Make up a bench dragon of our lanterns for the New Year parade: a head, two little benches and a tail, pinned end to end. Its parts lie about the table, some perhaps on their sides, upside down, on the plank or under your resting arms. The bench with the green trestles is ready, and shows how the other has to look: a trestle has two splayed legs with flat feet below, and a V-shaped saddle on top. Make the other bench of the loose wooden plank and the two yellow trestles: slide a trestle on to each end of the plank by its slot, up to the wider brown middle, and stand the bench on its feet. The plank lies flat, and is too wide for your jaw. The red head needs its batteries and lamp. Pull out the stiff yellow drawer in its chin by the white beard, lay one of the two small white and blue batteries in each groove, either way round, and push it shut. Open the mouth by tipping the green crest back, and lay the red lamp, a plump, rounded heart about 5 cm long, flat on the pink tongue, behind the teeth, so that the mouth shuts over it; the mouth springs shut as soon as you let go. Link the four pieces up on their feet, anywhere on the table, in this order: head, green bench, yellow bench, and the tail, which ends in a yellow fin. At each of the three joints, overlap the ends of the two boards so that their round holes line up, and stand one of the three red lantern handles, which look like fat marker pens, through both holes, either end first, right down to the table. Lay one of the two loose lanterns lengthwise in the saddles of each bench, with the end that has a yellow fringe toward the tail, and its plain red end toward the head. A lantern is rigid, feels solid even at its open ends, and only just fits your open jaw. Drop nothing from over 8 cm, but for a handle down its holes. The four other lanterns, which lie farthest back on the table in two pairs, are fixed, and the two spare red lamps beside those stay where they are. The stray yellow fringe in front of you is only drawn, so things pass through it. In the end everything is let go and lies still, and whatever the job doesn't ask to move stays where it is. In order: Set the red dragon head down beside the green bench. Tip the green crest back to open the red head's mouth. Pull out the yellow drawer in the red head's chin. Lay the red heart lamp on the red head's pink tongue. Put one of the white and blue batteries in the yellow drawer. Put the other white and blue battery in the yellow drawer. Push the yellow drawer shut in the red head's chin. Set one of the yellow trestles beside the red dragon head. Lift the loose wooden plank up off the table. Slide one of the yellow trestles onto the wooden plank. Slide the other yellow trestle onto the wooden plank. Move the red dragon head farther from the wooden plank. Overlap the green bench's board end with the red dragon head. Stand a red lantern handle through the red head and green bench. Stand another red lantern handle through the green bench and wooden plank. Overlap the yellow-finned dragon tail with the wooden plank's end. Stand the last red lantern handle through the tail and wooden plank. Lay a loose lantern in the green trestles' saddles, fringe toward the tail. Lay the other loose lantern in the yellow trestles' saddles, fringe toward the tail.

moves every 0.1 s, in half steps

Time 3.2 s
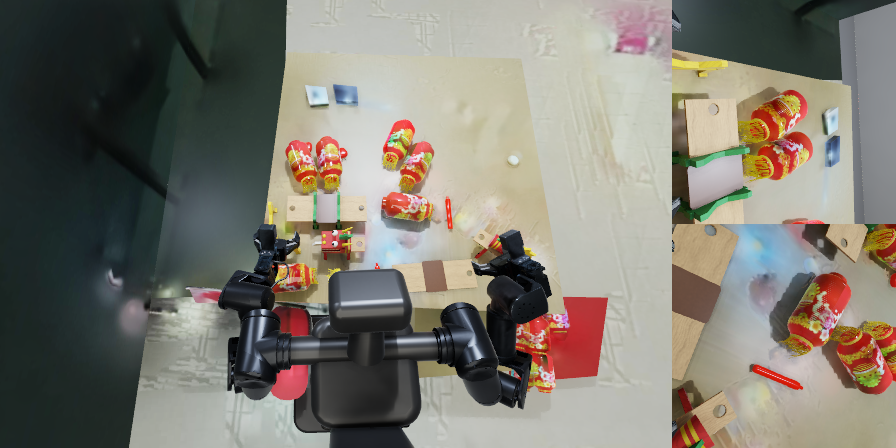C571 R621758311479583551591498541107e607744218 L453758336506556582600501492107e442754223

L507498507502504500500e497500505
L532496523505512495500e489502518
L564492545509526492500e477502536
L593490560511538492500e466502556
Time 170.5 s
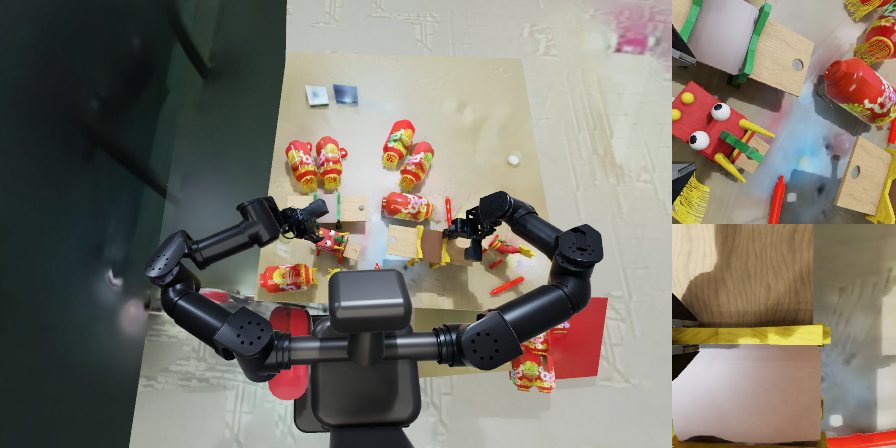C571 R605795338470595504405470512012e638688282 L486772340550585514529499404071e399705283

L486556504498528498506
L485566506497534496500
L482564503498528498508
L486554502498522498508
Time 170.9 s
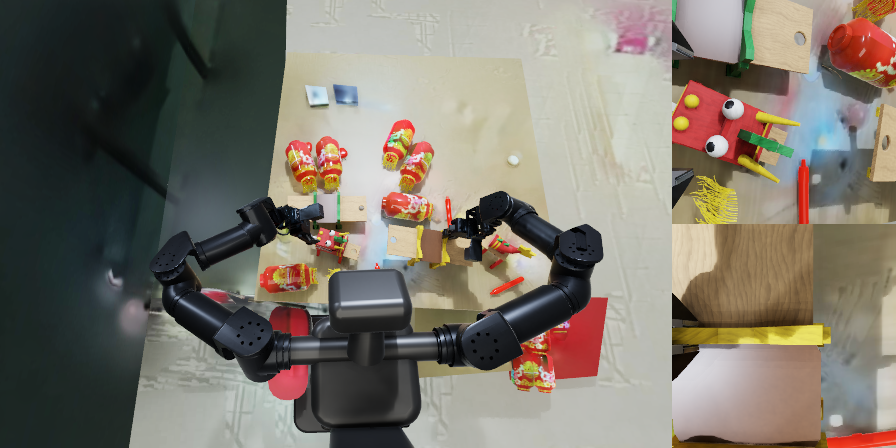C571 R605795338470595504405470512012e638688282 L484784341554584501505498400081e400707283

L490552504497522496512
L488554504499524496508
L488558502499526496506
L488554502499524494500
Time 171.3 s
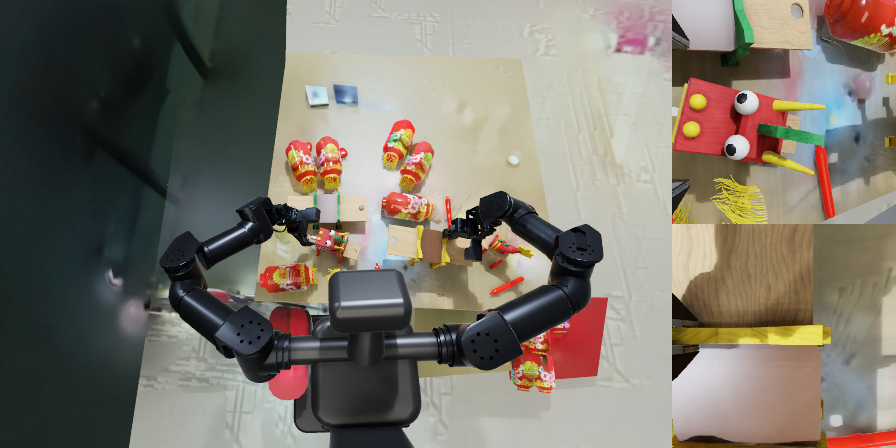C571 R605795338470595504405470512012e638688282 L482793342557582491486499401091e404711285

L490546504497518496500
L490538504498514498509
L494530503499512496509
L494526501499510496506
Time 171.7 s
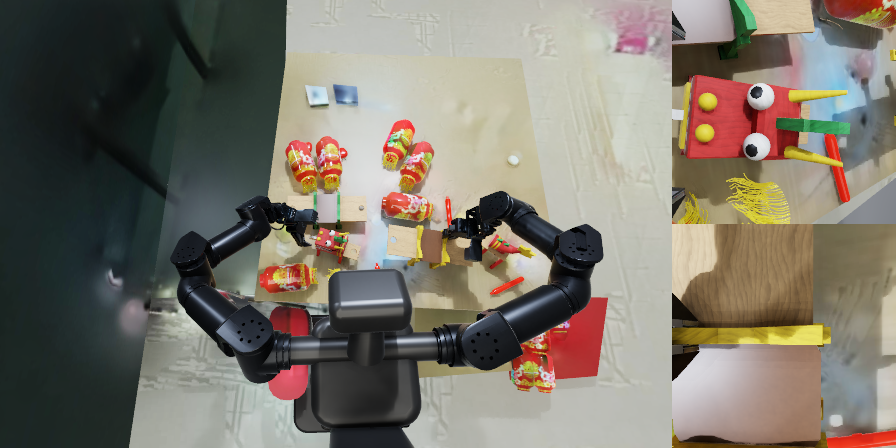C571 R605795338470595504405470512012e638688282 L481800343558580484475499403100e408714288

L494522499500508498500
L498520498500506500500
L498518498498506500500
L498516498498508498500
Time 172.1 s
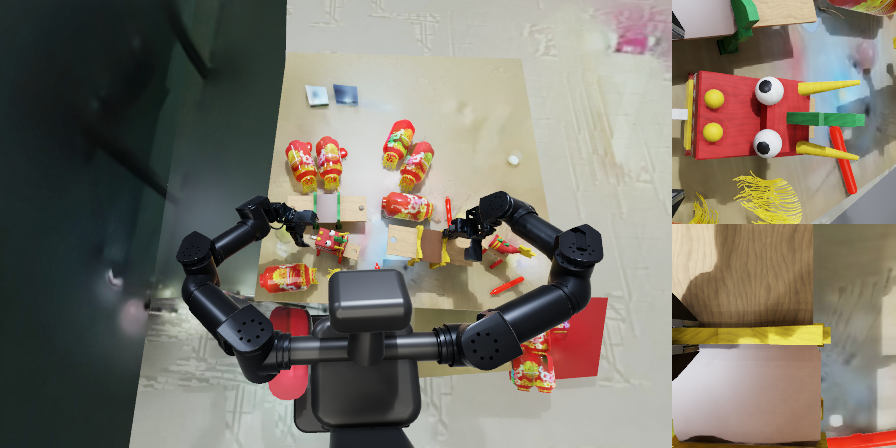C571 R605795338470595504405470512012e638688282 L480803343559579481470499405101e410716289

L496516501500506498500
L496516501
L500510498
L500504498
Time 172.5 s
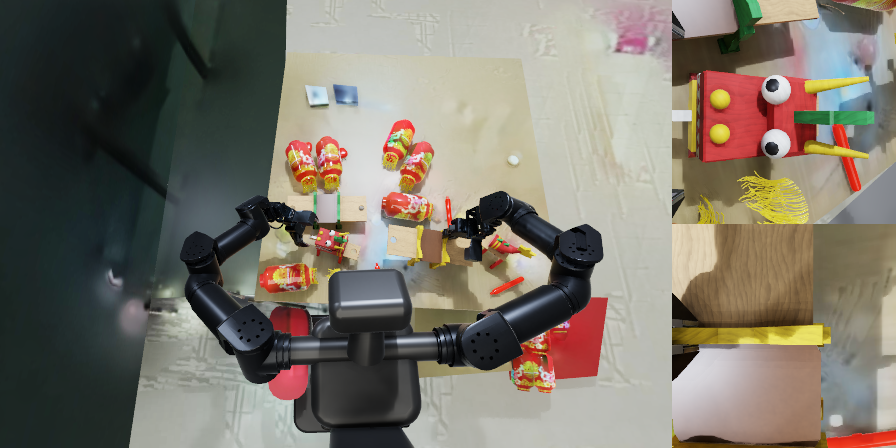C571 R605795338470595504405470512012e638688282 L480804343559578480468500405101e411718290

L500504498
L500504498
L500504498
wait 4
L515520494
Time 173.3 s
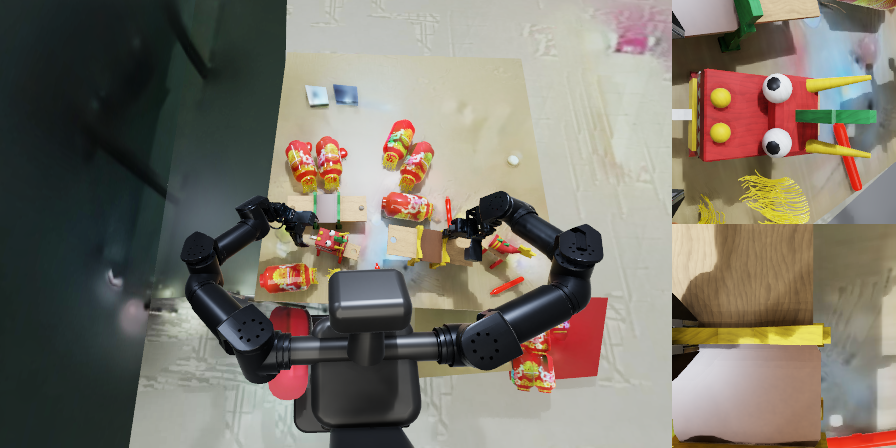C571 R605795338470595504405470512012e638688282 L480805343559579480468500405101e412718290

L528538487
L534544484
L528540487
L519526493
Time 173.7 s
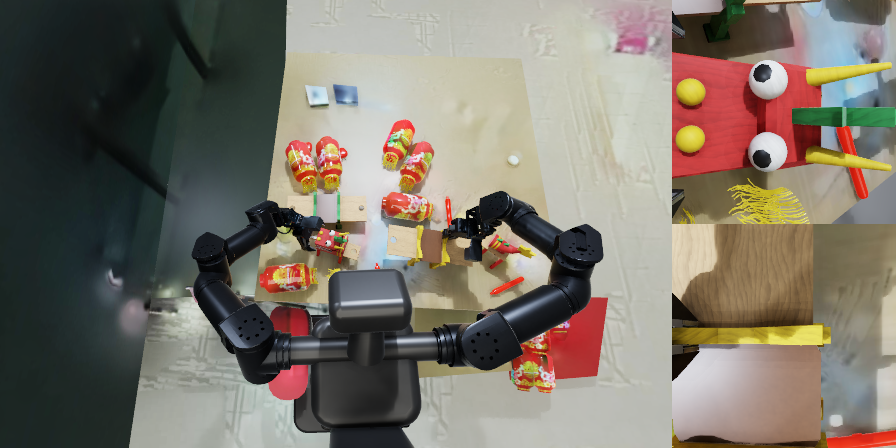C571 R605795338470595504405470512012e638688282 L486813341559579480468499405101e416722291

L513518494
L506508499
hold
L498500502500502500460
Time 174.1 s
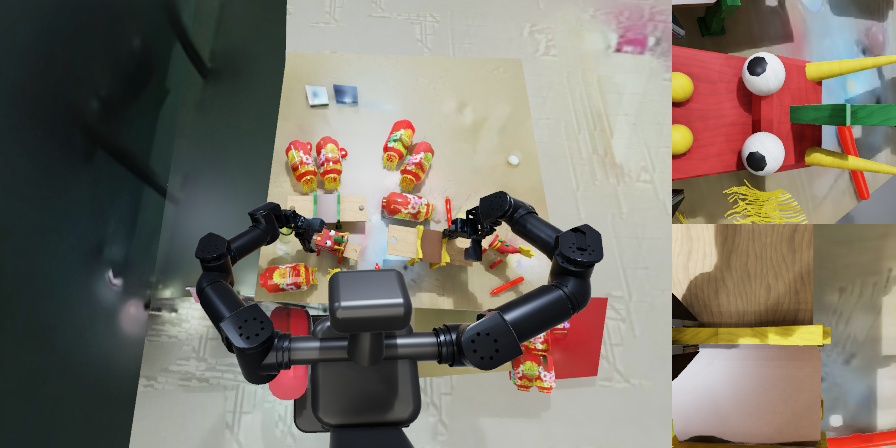C571 R605795338470595504405470512012e638688282 L487815340558578479468499405096e418723291

L498500502500502500460
L500500502500500500460
L500498500500500500460
L500498500500500500460
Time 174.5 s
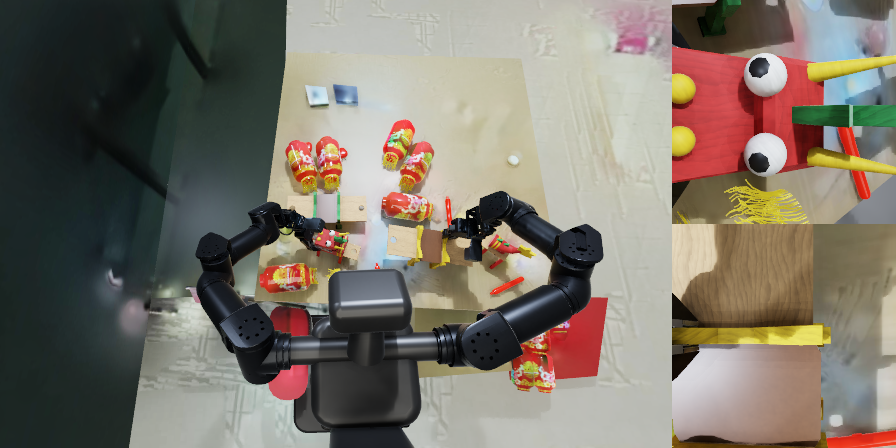C571 R605795338470595504405470512012e638688282 L487815340558579479468499405076e418723291

L500498500502500500460
L500464500
L500430502
L505396507
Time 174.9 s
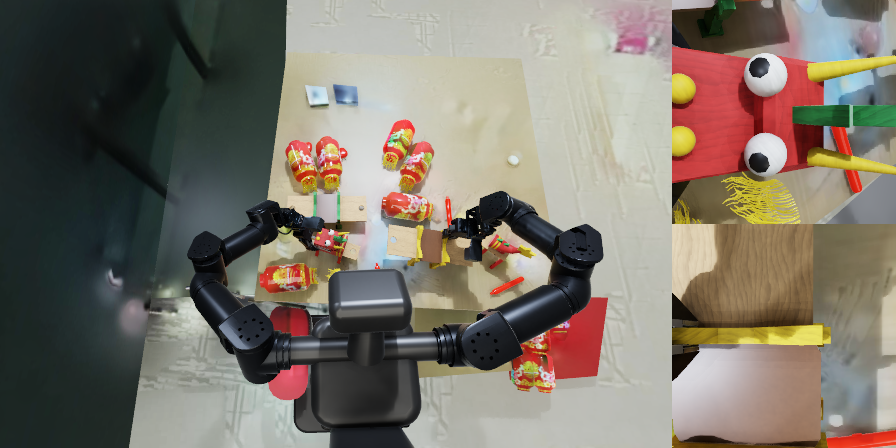C571 R605795338470595504405470512012e638688282 L486807339557579479468498405076e413719290

L506382509
L505378507
L503378508
L505378507e470460489
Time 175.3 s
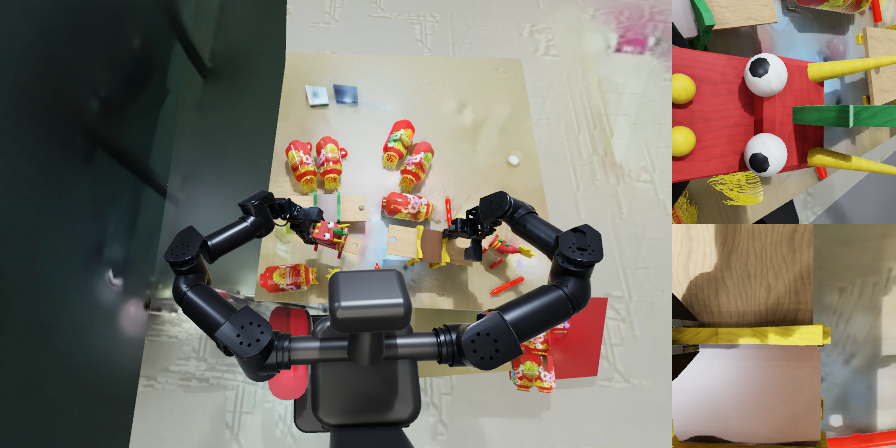C571 R605795338470595504405470512012e638688282 L486785339557579479468498405076e405709289

L506378509e474464490
L507424507
L503470508
L500496500
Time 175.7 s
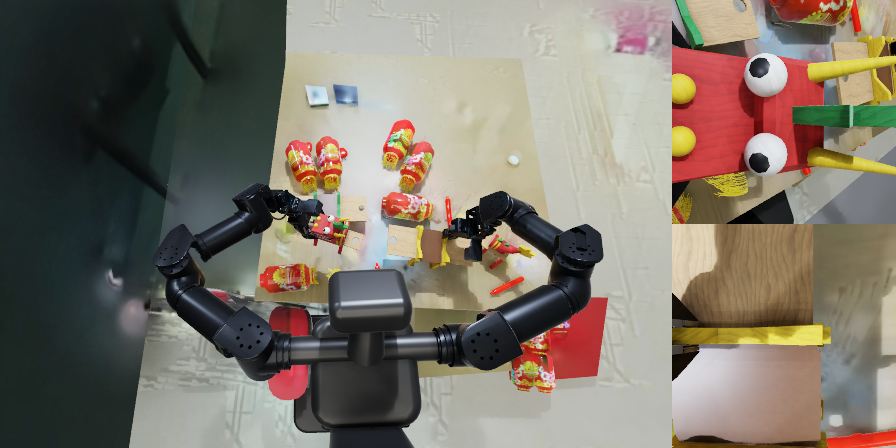C571 R605795338470595504405470512012e638688282 L487773340558579480468500405076e402705287

L500496500
L502496500
L502496500
L502496502
L502496502
hold
L481506505498496498490e494502491
L427528512497486496490e477504467
L355556515497472496490e455502436
L298572504496464501490e446498415
